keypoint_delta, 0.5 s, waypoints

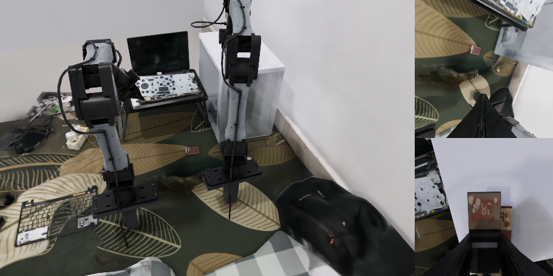R 96 510 1059, -4 92 38, 100 4 1, 33. L -229 591 862, 48 82 29, 69 -56 45, 0. Camera 942, 1 67 74, 100 -1 0

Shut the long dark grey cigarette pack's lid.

R504506495513507486505504483 L500500500
